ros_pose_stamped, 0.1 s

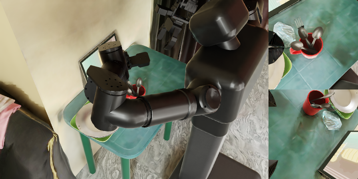R 360 -186 206, 24 46 -86, 74 -66 -14, 94. L 363 123 206, 12 -32 -94, -74 61 -30, 0. Camera -160 805 1138, 37 -55 -75, -83 -56 0
right_pose: {position: {x: 0.3597, y: -0.1861, z: 0.2057}, orientation: {x: -0.886, y: -0.378, z: -0.209, w: 0.168}}
right_gripper: {position: 0.0944}
left_pose: {position: {x: 0.3631, y: 0.1233, z: 0.2056}, orientation: {x: 0.407, y: -0.897, z: 0.172, w: 0.014}}
left_gripper: {position: 0.0000}

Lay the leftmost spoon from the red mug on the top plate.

right_pose: {position: {x: 0.3598, y: -0.1861, z: 0.2056}, orientation: {x: -0.886, y: -0.377, z: -0.209, w: 0.167}}
right_gripper: {position: 0.0942}
left_pose: {position: {x: 0.3627, y: 0.1209, z: 0.2011}, orientation: {x: 0.361, y: -0.914, z: 0.183, w: 0.015}}
left_gripper: {position: 0.0400}
